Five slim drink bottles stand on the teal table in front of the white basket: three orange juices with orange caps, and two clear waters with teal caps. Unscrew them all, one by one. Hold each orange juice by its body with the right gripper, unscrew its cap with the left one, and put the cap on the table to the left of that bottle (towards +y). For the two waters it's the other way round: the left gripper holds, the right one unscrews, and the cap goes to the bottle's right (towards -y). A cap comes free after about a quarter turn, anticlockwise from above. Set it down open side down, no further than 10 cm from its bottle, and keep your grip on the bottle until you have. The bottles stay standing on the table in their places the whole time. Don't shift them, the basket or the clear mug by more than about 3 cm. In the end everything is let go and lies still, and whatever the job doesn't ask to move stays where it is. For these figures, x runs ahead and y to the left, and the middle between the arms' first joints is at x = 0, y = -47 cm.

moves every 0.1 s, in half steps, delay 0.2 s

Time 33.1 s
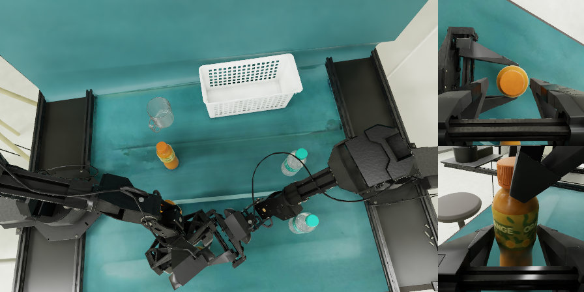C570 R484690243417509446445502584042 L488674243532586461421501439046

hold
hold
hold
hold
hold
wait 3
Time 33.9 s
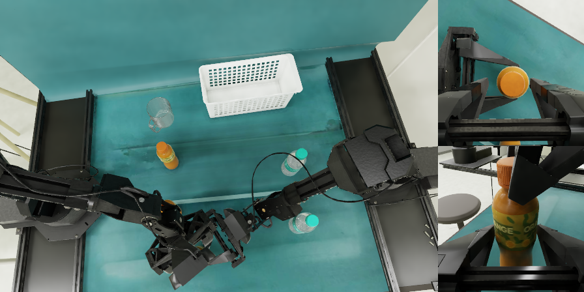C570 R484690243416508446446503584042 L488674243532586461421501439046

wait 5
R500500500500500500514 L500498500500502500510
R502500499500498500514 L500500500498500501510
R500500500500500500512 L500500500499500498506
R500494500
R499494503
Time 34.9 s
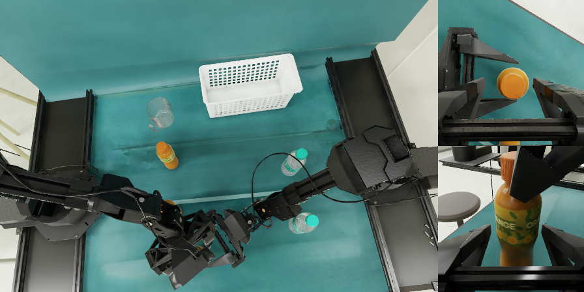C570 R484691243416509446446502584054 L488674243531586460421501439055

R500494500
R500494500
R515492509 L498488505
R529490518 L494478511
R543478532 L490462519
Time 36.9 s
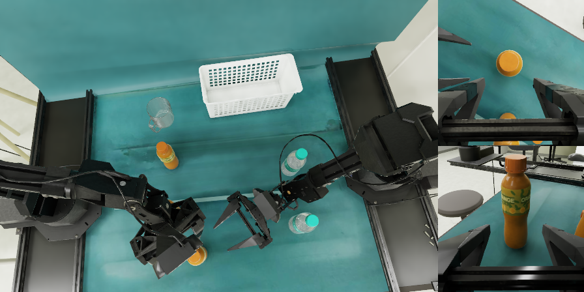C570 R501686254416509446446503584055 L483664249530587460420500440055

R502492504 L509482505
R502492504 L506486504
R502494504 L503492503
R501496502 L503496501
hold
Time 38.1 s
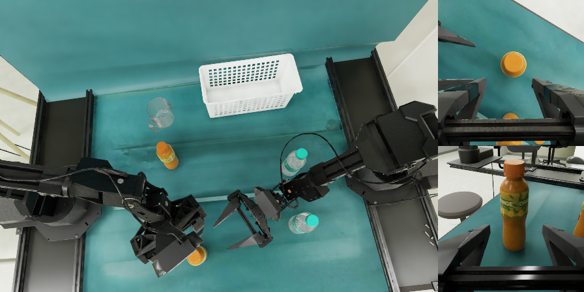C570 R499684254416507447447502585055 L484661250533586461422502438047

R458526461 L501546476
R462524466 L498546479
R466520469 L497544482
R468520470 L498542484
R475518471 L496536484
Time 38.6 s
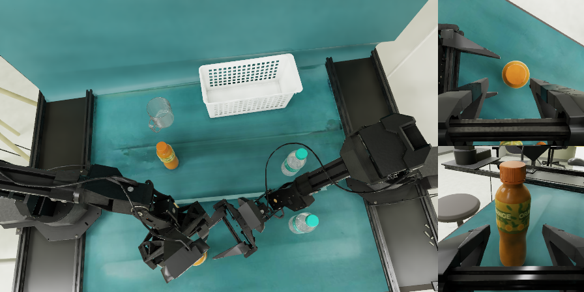C570 R490687248416508447447502585055 L487667246534585460422502438046

R485516478 L493530488
R488514481 L491528489
R486512482 L493528488
R485514480 L493530488
R485512478 L491530489
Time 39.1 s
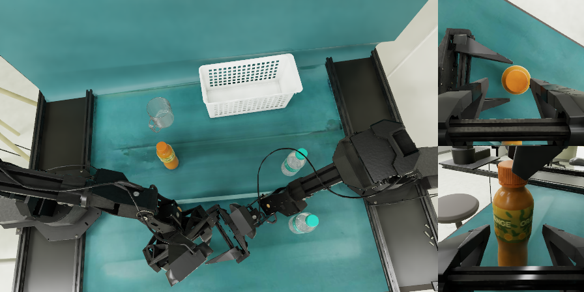C570 R486688246416508447447501585055 L488669245534585460422502438046

R487514479 L491530489
R491512484 L489526489
R494512490 L490522491
R495510489 L488522492
R496510491 L488520492
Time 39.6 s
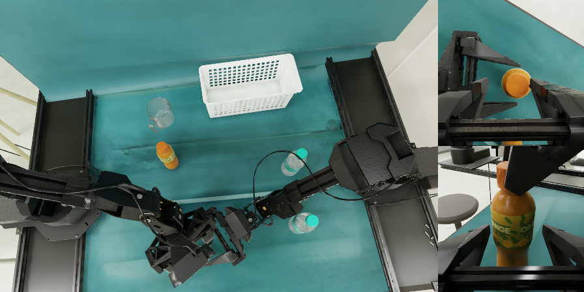C570 R484689244416508447447501585055 L489671244534585460422502438046

R496512491 L488520492
R496512491 L489520494
R497510493500498496460 L490516496
R499506492501498497460 L494508496
R500504496500498500460 L497504497
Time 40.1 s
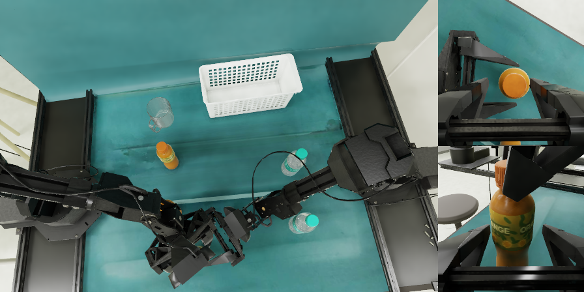C570 R483690244416509446446502584043 L488673243532586460421501439046

R500504496500500500460
R503504497500500500460
R503504497
R501504497
R503504497
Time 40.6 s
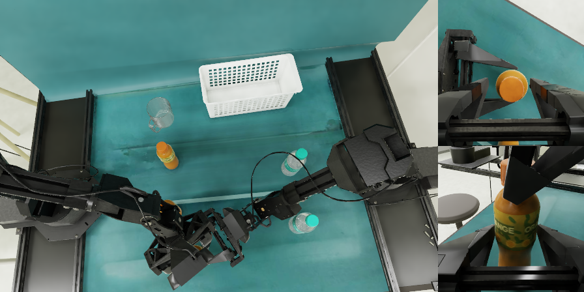C570 R483690244416508446446502584042 L487674243531586460421500439046

R503504497
R503504497
R502504499
R502504499
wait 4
L497500499
L497498499499500498460
L499498498499500498460
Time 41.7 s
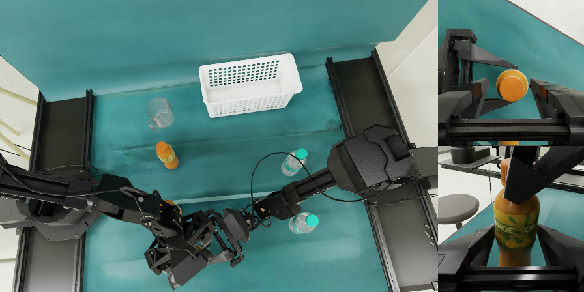C570 R483690243416508447447502584042 L487674243531586460421500439046

L501496497499500498467
L500496500501500497474
L500496500501500497474
L502496499499500498474
L502496499500492500490
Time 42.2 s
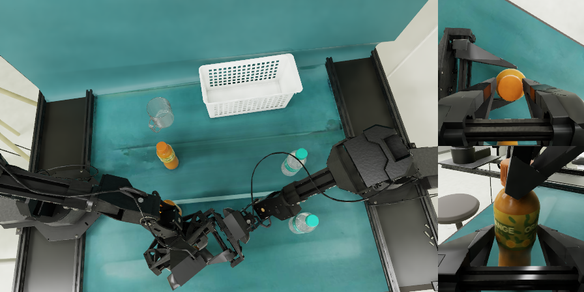C570 R483690243416508446446502584042 L487674243531586460421500439027

L502496499500484500490
L503496501502470499490
L503496501501462497490
L502496504501458497490
L502496504501458497490
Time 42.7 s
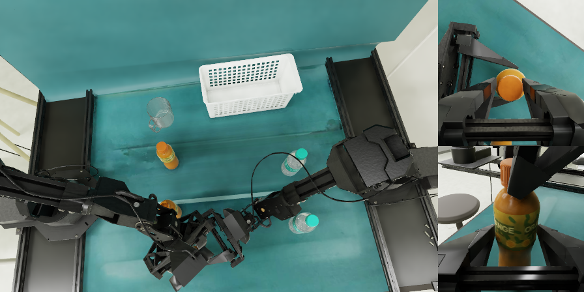C570 R483690243416508446446502584042 L487674243537586465432500427027

L502496504501458497490
L502496504503460497490
L503494503503460497490
L502496504504460498490
L502496504504460498490
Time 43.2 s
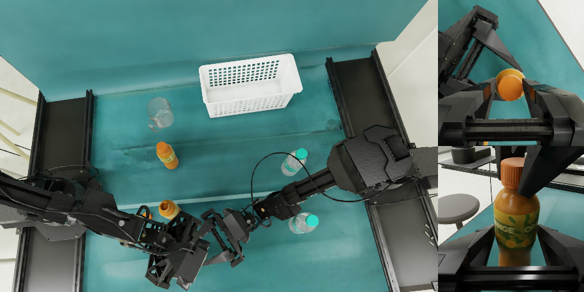C570 R483690243416508446446502584042 L488674244546586478458499409027

L502494504506462498490
L502496504506462498490
L503496501506462498490
R503502497 L504494500504460498490
L504496498504460500490
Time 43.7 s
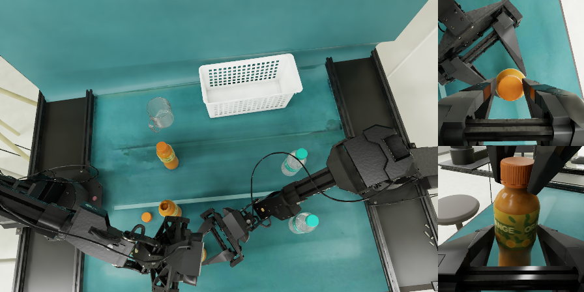C570 R483690244416508447447503585042 L488674245551586495492499400027

L504496498506460500490
R503500497 L504496498506460498490
R503500497 L504496498504460498490
R503502497 L504496498504460500490
L502500499504460500490
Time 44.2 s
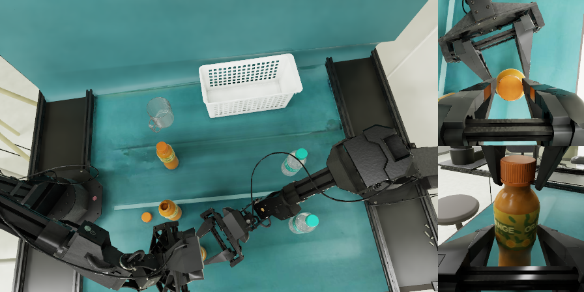C570 R483690244416508447447503585042 L488674246549586514529499404027

L502500499504460500490
L502498499504458500490
L500498500504458500490
L500500500504458500490
L502500499504458500490
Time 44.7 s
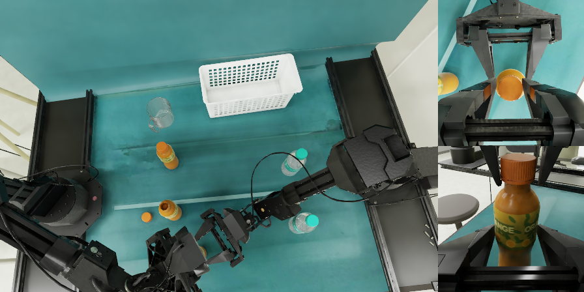C570 R483690243416508447447502584042 L488673246541586529559499419027

L500502500505462502490
L500502500503466501490
L500494500503478501490
L502482499503490501490
L502470499
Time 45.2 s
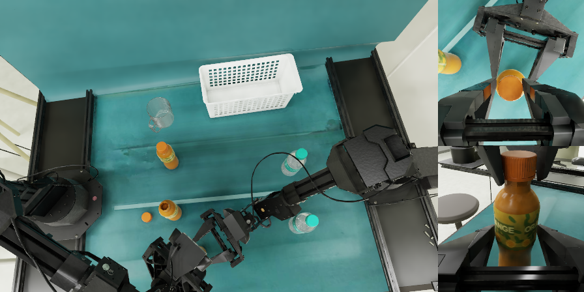C570 R483690243416508446446501584042 L488673247532586539578500438027

L502460499
L504468498
L504476498
L506480500
L506482500
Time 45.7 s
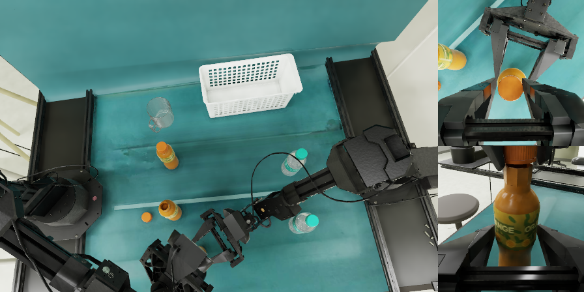C570 R483690243416508447446502584042 L487670246529587541579502439027

L507484501
L507484501
L505486502
L503490503
L503494501
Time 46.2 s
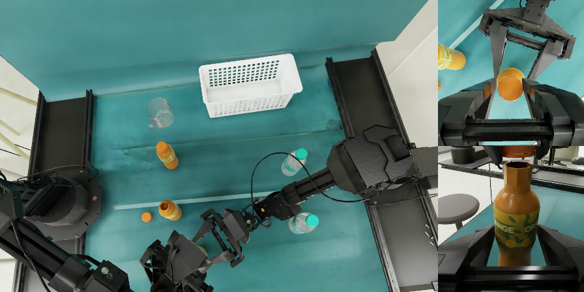C570 R483690243416508446446502584042 L488668246530586541579501439027

hold
hold
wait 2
L484502498500508500490
L468500496500514500490
L448510493501524502490
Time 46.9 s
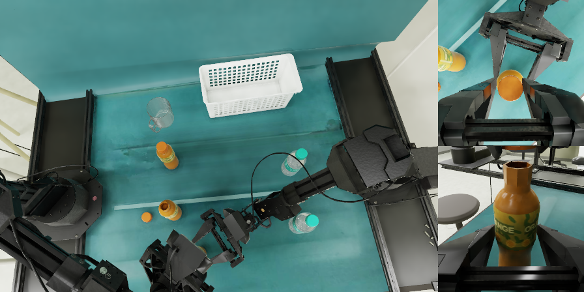C570 R483690243416508446446502584042 L488667247531586540579500438027

L434520492503532501490
L438546495503534501490
L445568497503532503490
L457568500502526504490
L464574502502526504490
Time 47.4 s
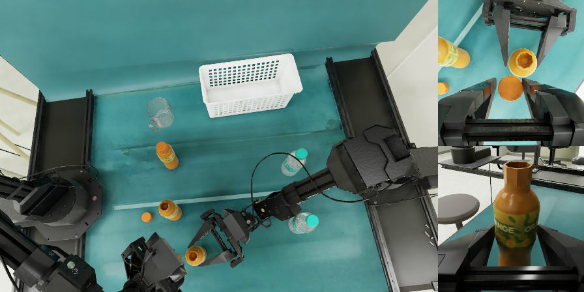C570 R483690243416508446446502584042 L477669244540585533565499424027

L467582503502530504490
L470576501503526503490
L475580502503528503490
L479588502503530503490
L483578505502524506490
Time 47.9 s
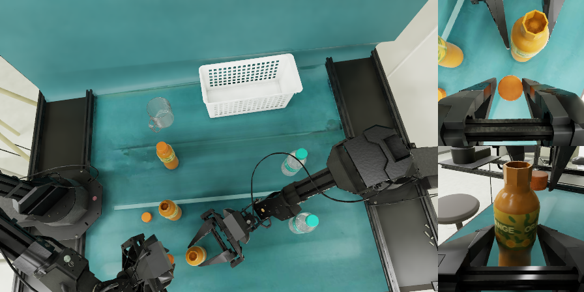C570 R483690243416508446446502584042 L471684243547585523545499411027

L486580508503522507490
L487580512505522507490
L488580513504520505490
L488566513504514505490
L489558515505508507490
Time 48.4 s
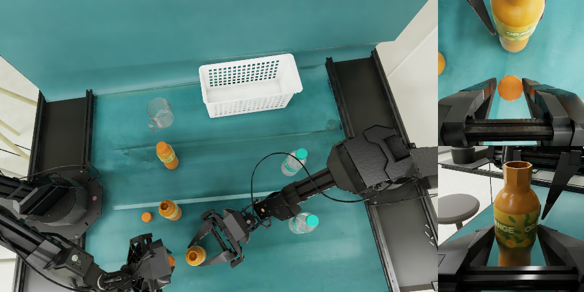C570 R483690243416508446446502584042 L470697241552585513526498404027

L488552518505504507490
L488550518503500507490
L485546517503498507490
L485542517505498507490
L485540517505500507490
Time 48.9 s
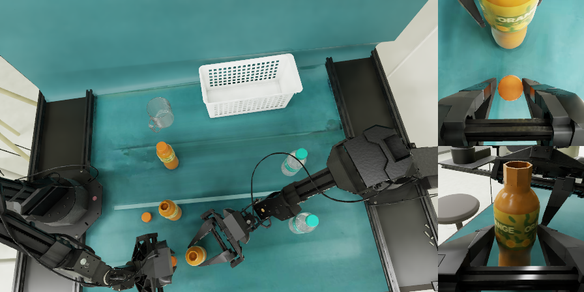C570 R483690243416508446446502584042 L471703241552585510521498402027

L484540519506500509490
L483540518506498509490
L486534519503496507490
L486528519503496507490
L484524519505496507490
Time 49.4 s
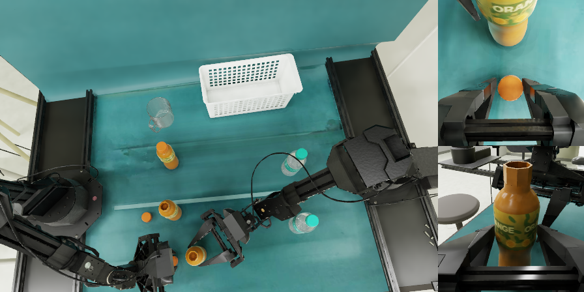C570 R483690243416508446446502584042 L471707240552585509520498402027

L485524521505496507490
L484524519505496507490
L483524518503496507490
L488516513502498506520
L493510509502498504520
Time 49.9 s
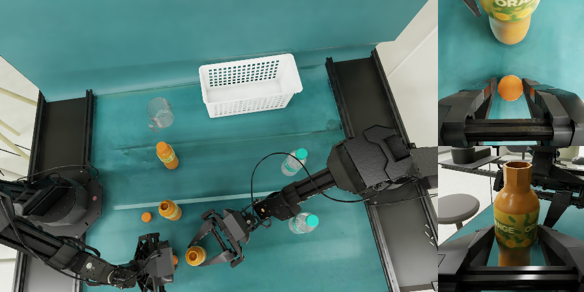C570 R483690243416508446446502584042 L470709242551585510520500402027

L496506506501498502516
L497504503
hold
hold
hold
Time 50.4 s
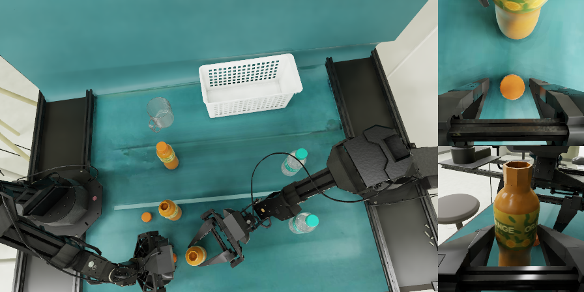C570 R483690243416508446446502584042 L469710243550586511521500402044

R501500502500500500514
R498500501500500500514
R498498501500500500512
R494488507
R493488509
R493488509
R494488507
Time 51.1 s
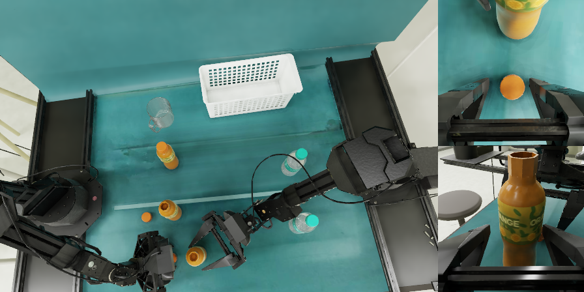C570 R484691242417510446446503584055 L469710243550586511521500402044

R494488507
R494488507
R495492504
R498492501
R499492498
R499494498
R499494498
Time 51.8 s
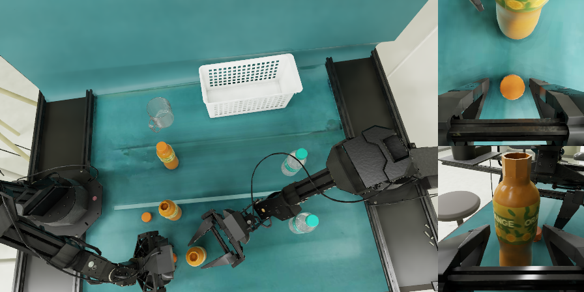C570 R484691243416510446446503584055 L469710243550586511521500402044

R499492498
R499494498
R499494498
hold
hold
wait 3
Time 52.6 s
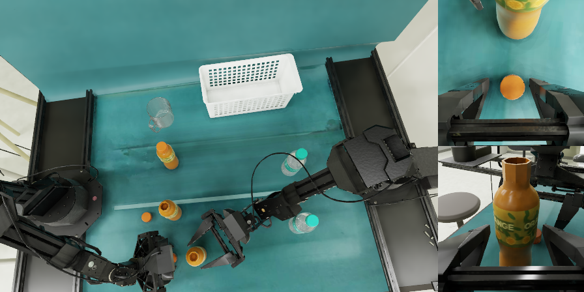C570 R483690243416509446446502584055 L469710243550586511521500402044

R510500509 L497490499
R520500518 L497480497
R543496532 L492460497
R557494544 L492440490
R555492549 L493422492497504499500
R546492548 L494412491497508499500
R535496544 L500416489497508497500
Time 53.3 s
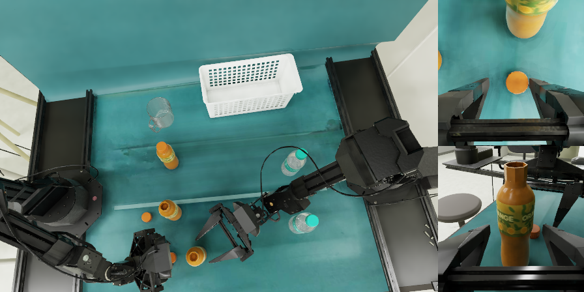C570 R490687247416508446446502584055 L467704245548587514522503403044

R520500539502504495500 L509412494495508498511
R510504539501506493500 L511408500496512500511
R505504539501506493500 L513404505495512498507
R497506540501506493500 L515402511495514498500
R493508542501506493500 L514404514496516500500
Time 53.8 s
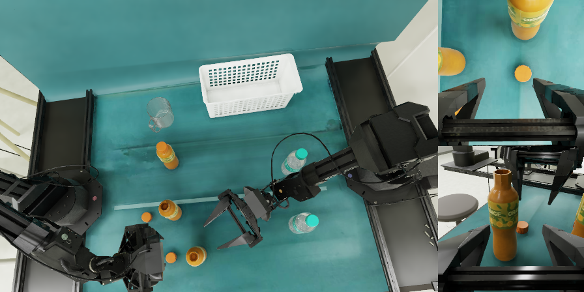C570 R494683256415508448448501585055 L465687247546588512513506401055

R489508541501506493500 L516404517494516500500
R485506543502506495500 L515406520494518500500
R481504542500506496500 L515406526494520500500
R478502541500506496500 L515414526495518498500
R473500545500508496500 L514420535495520498500
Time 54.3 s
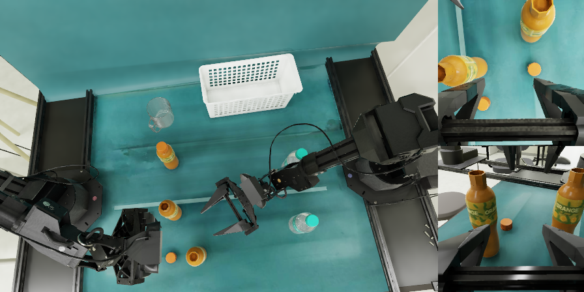C570 R492682264414510451451502587055 L466673253542590507500507400055

R469502551501508497500 L514422544496526500500
R476502542501506497500 L514436535495520498500
R474506547500508496500 L514444544493520499500
R472510553500508496500 L512448551495526498500
R477512544500508496500 L514454546494518496500
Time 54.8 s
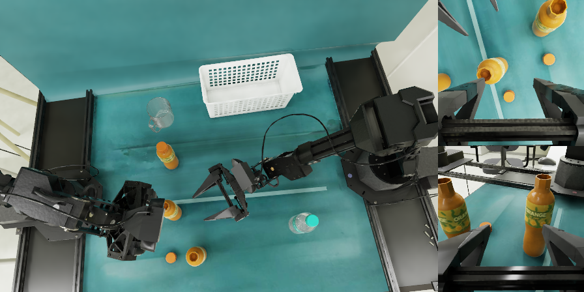C570 R485680274411511455455501589055 L466661264537593499481506402055

R480518551500508494500 L512462551496518495500
R481524555500508494500 L510466556496526495500
R485526549500506494500 L512468551496520495500
R488532557500508494500 L510474556496518495500
R490536560500508494500 L510480561496526495500
